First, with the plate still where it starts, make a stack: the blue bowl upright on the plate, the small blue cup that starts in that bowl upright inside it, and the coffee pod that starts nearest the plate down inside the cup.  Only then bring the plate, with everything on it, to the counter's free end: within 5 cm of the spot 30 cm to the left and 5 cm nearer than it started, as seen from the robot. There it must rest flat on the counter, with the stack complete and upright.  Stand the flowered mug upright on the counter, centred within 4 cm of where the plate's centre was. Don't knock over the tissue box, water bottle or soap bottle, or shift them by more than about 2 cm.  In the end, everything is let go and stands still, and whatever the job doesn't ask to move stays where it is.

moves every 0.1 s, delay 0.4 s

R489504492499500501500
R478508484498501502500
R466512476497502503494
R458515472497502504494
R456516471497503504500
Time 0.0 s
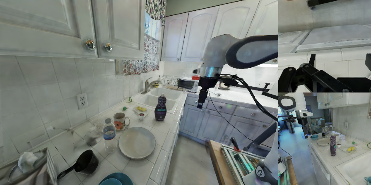C520 R592558366502600502440502420088e680477287

R456517472496503504490
R457516472496504504490
R456516472495504505492
R465512478496504504500
R465512478496504504490
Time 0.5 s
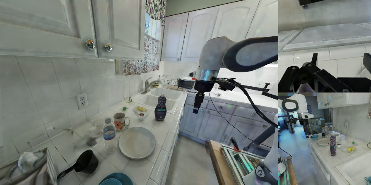C520 R580563357498600498439497421080e677475290

R463512477496504505490
R459513474495504505493
R465511478496503504500
R465512477496504504490
R462512477495504505490
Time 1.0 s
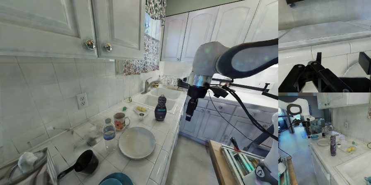C520 R567568348493599492437490423061e672473294

R458513474495504506492
R464510478496504504500
R463511478496504504490
R461511477495504504490
R456511474494504505492
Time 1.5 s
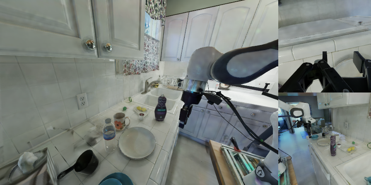C520 R555572339487598487436482425051e666471298

R462509479495504504500
R461510478495504504490
R459511477495504504490
R455512474495504505490
R462510478496504504500
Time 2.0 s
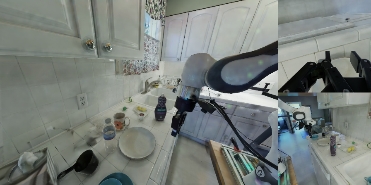C520 R544577330482597482435475428041e658469302

R461511477495504504493
R459511477495504504494
R455512474495504505494
R461510479496503504500
R460512478496503504500
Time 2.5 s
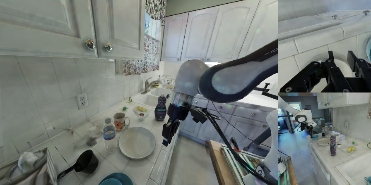C520 R532582321477595477435468431030e649468305

R458513477495503504500
R456514475495503505500
R461512479496502504500
R465513482497501504500
R468512485498500503500
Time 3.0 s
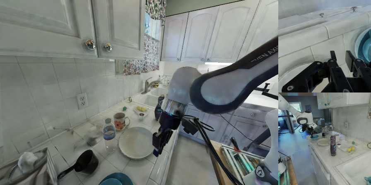C520 R521586313472592473434461436024e638469307

R471510487498500503500
R474509488498500503500
R477507490498500503500
R480505492499500503500
R482504493499501503500
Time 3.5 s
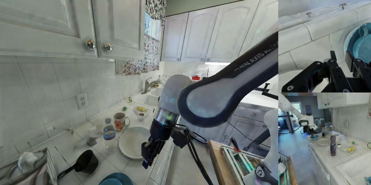C520 R511591306469590470433457439024e628470308

R483503493499501503500
R484503493499500503500
R485503493499500503500
R486502495
R488501496
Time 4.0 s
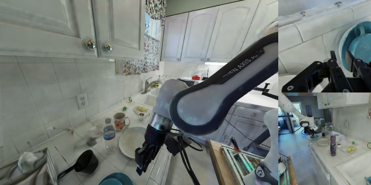C520 R506594303468590469433455440024e623472308

R490500498
R492499498
R492498498
R494498498
R496499499
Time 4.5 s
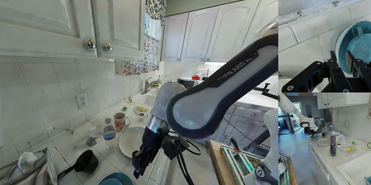C520 R504595301467589469434455441024e620473308

R498500500
hold
hold
hold
hold
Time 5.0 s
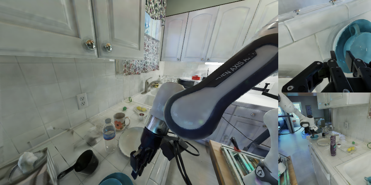C520 R502595301465588468435453441024e619473308

hold
R495509501
R491517501
R488522501
R489520501
R489518498
R490515497
R492512496
R493510496
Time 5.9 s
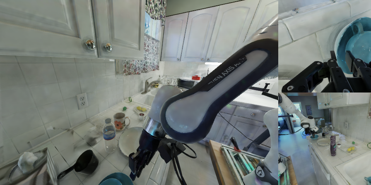C520 R500599301465588469435453441024e616474309

R494509496
R494509496
R495509496
R495508497
R496505498
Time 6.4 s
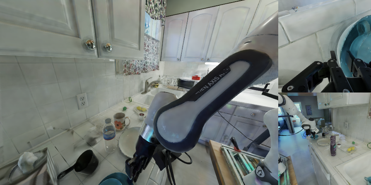C520 R498604300466588468434453441024e610477309

R497502499
R498500499
hold
hold
hold
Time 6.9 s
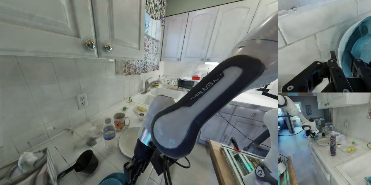C520 R497607299466588468434453441024e608478309

R500500499500500500476
R500500499500500500476
R500500500500500500479
R500500500500500500489
hold
hold
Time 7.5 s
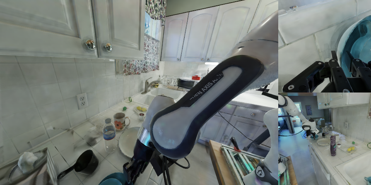C520 R496607299466588468435453441011e608478309

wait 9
R500489500
R500479500
R505466508
R511456515
R521459527
R529467536
R533478537499500497497
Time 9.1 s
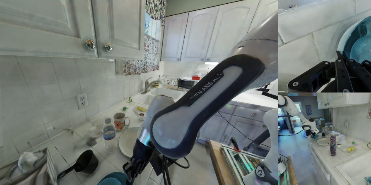C520 R495605299464588469435453440004e609478309

R536487541500499496497
R535491541500498497497
R533493538500498497497
R531493539499498497497
R530493540499498497497
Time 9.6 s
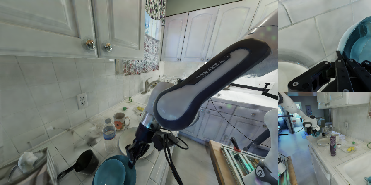C520 R498595311463588469435452441004e616474311

R528493537499498498497
R528493539499498498497
R527494540499498498497
R525493537499497498497
R523493539499497498497
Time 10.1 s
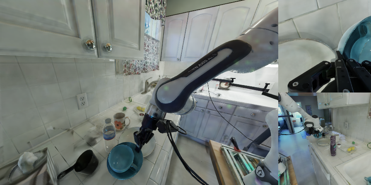C520 R504595327463588470434453441004e619473314

R520493538499497498497
R517493537499498498497
R513494526498498498497
R510495522498498498497
R508497519498497497497
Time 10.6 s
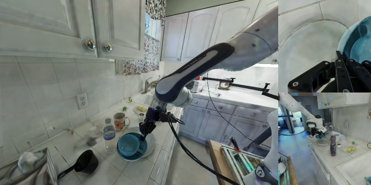C520 R509595342463588470434453441004e620473317

R507498518499497497497
R507499518499497497497
R507500516498498497497
R507500514498498497497
R507499513498498497497
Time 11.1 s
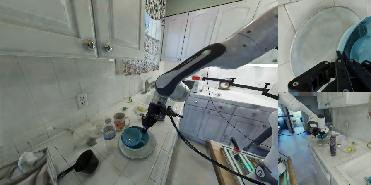C520 R511594351463588470435453441004e621474319

R507499512498498498497
R507498512499498498497
R507498509499498498497
R507498506498498497497
R507498503498498497497
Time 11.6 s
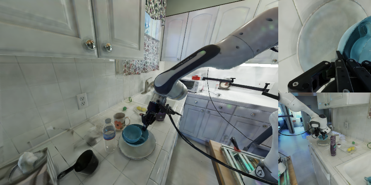C520 R511594356463588470434453441004e619474320

R507498502498498497497
R507498502498498497497
R507498502498498497497
R506498503499498498497
R504499502
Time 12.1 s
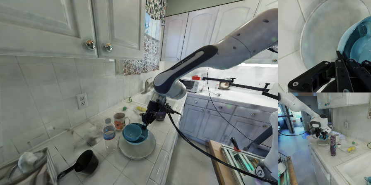C520 R511594358463588471434453441003e619475321

R502499500
hold
hold
hold
hold
